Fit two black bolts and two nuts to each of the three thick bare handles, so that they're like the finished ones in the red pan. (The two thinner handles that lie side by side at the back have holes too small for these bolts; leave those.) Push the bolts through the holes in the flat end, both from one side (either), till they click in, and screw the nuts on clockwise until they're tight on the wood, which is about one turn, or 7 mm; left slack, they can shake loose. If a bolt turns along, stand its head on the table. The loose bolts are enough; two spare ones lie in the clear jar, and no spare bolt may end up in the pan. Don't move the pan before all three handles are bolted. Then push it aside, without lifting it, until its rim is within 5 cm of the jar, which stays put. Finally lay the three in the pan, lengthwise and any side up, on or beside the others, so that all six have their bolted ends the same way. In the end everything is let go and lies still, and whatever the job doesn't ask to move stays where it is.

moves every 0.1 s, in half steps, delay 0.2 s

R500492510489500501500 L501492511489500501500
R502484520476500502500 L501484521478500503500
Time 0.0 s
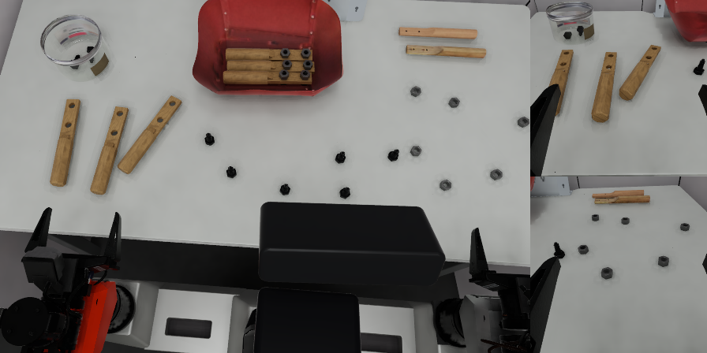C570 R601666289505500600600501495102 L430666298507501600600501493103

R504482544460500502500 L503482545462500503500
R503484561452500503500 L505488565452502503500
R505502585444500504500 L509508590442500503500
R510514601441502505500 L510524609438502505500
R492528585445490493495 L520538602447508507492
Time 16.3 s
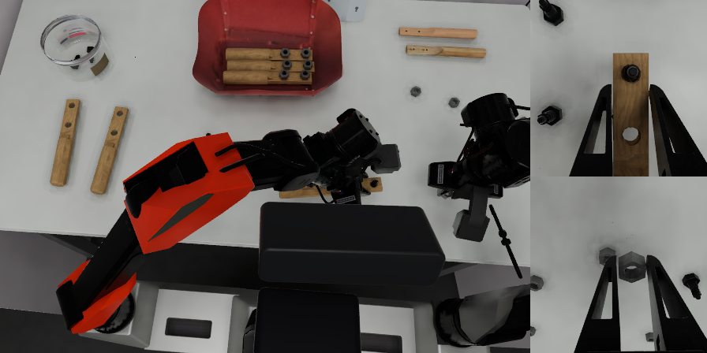C570 R586684310500600501402500520019 L552686317567574505506502400026

L499526502
L499518502
L498514503
L498512503
L498508503
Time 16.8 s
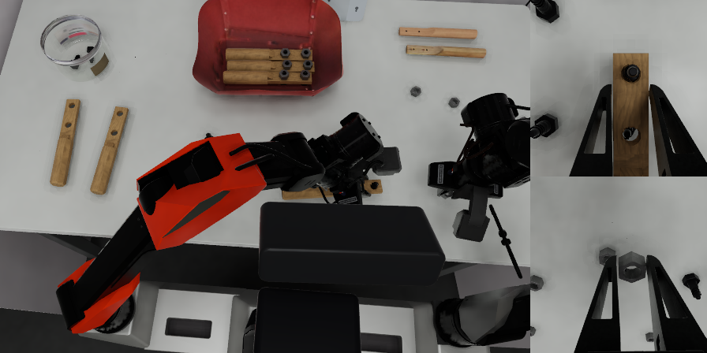C570 R586684310500600501402500520019 L552690316565576504506501400026

L499506502
L497506500
L497506500
L499506502
L499504502
L497506500
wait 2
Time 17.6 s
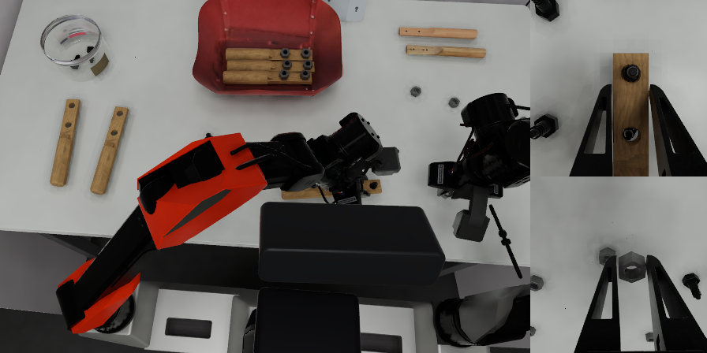C570 R586684310500600501402500520019 L551691317565576504506501400026

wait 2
L500502503
L500506503
L499514502
L498520499
L498522499
L494530498
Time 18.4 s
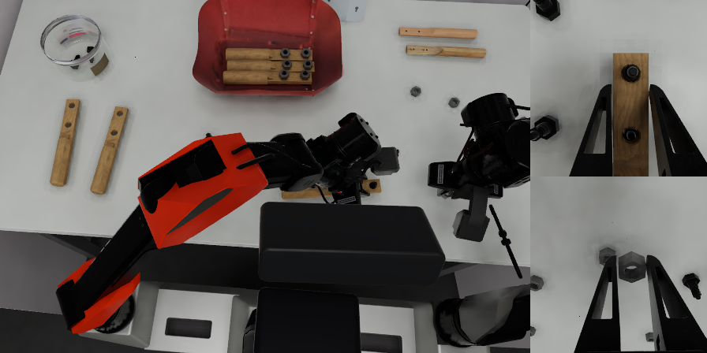C570 R586684310500600501402500520019 L552692317566575505506501400026

L492534497
L491540495499500507490
L489542494498500509490
L488544493496500512490
L486544495496500512490
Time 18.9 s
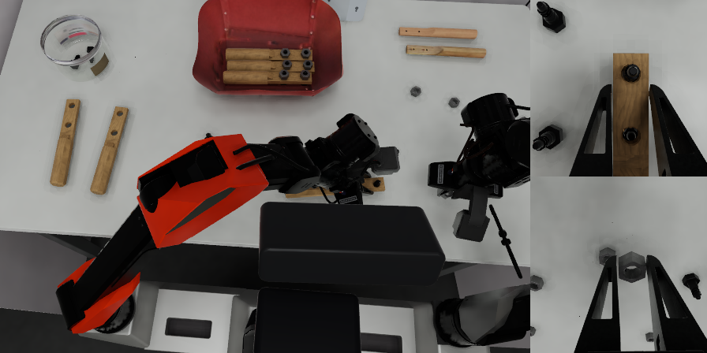C570 R586684310500600501402500520019 L553692318569572506505503400026

L486544495496500512490
L485544493496500512490
L485544493496500512490
L486544495494498511490
L486544495494498511490
L485542493496500512490
L485542493496500512490
L485542493496498512490
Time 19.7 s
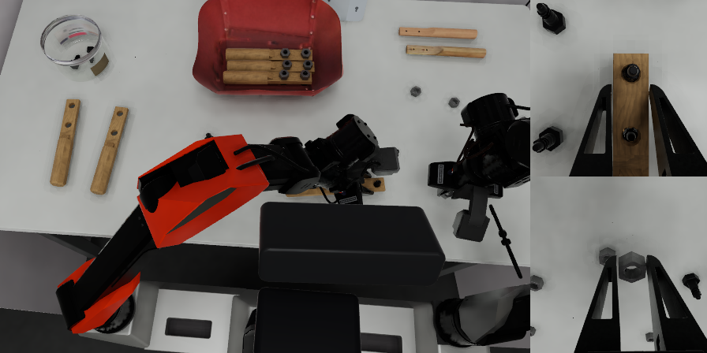C570 R586684310500600501402500520019 L553692318570571506505503400026

L485542493496498512490
L486540495496500512490
L485540493496500512490
L485540493494498511490
L485538493494498511490
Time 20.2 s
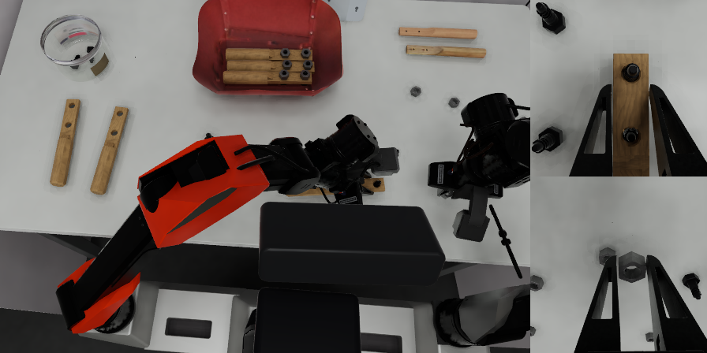C570 R586684310500600501402500520019 L554692318570572506505504400026

L485538493496500512490
L485536493496500512490
L485536493494500511490
L485538493494498511490
L485536493496498512490
L485536493496500512490
L485536493496500512490
L485536493494500511490
L485536493494498511490
L486528495495498506490
L488520496496498499490
L490512497496498492490
L491506498497498490490
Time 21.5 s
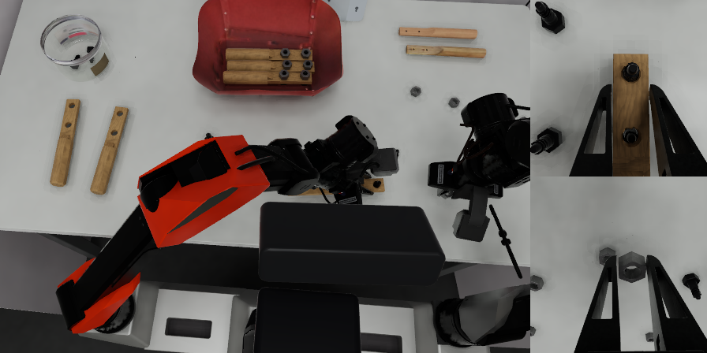C570 R586684310500600501402500520019 L554692318571570506505503400026

L494512495
L499516494
L498520499
L500524503498500506490
L495528504498500506490
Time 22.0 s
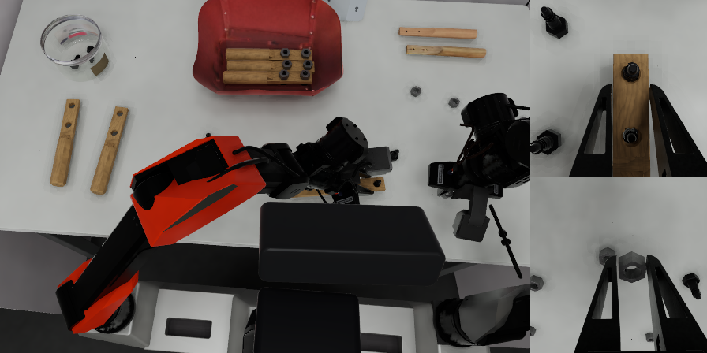C570 R586684310500600501402500520019 L554692318576565506506502400026

L488532503498500506490
L487536497497500508490
L488540493495498509490
L486542495495498509490
L486544495497500510490
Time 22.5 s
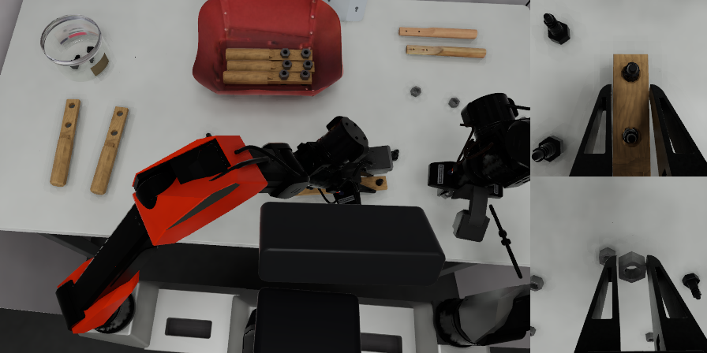C570 R586684310500600501402500520019 L555692319577563506506503400026

L486544495496498512490
L486542495494498511490
L486540495496500512490
L486540495496500512490
L486540495494498511490
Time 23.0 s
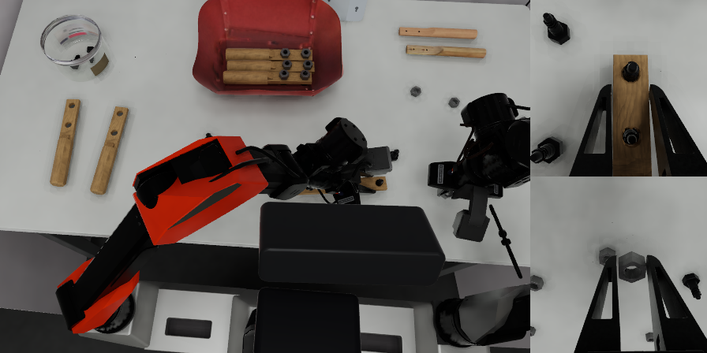C570 R586684310500600501402500520019 L555692319577563507506503400026

L486540495494498511490
L486540495496500512490
L486540495496498512490
L486540495494498511490
L486540495496500512490
L486540495496500512490
L486540495494498511490
L486538495494498511490
L500500500500500500490
hold
L498504499
L498504499
L498504499
L498504499
L498504499
L498504499
hold
L498500499
L498496499
L496492499498500493490
L494490498495500484490
L496492499497498488490
L496494499
L497496498
L498496499
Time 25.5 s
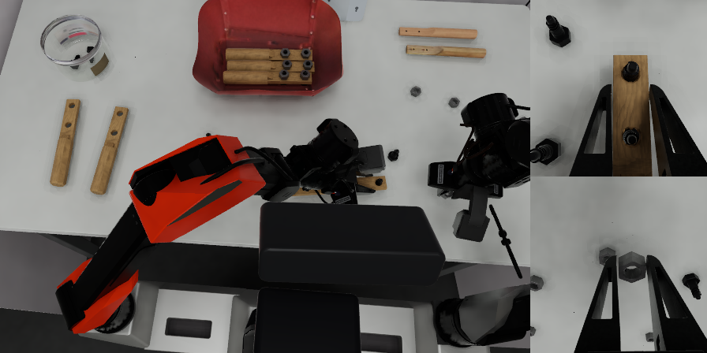C570 R586684310500600501402500520019 L554692319582557506506501400026

L498496499
L498496499
L498496499
L500496500
L500496500
L500496500
L502496501
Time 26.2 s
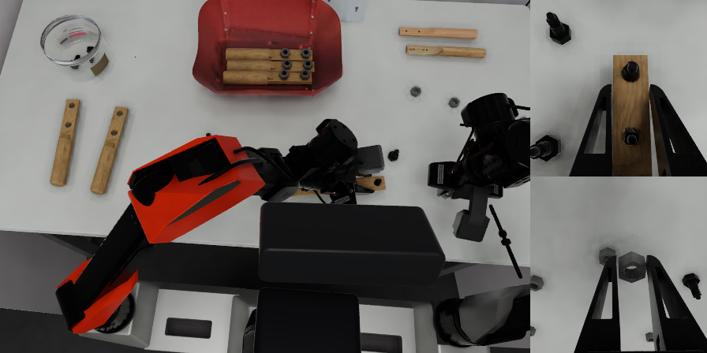C570 R586684310500600501402500520019 L554692319581558506507501400026

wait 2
L501492498
L500490500
L502490501
L503490502
L503492502
L502494501
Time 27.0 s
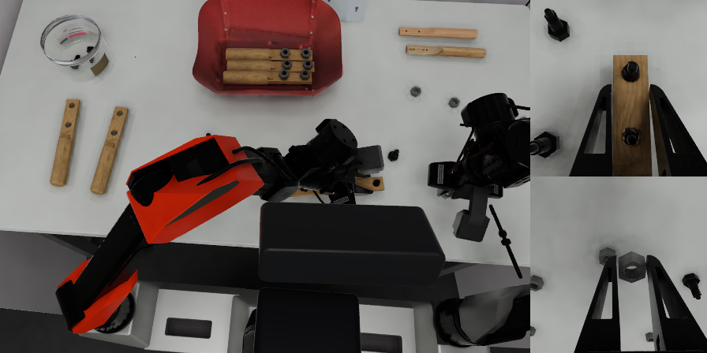C570 R586684310500600501402500520019 L553692318581559506507500400026

L502494501
L503494502
L503494502
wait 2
L504498501
L508500503
L505496504
L503492502
L502494501
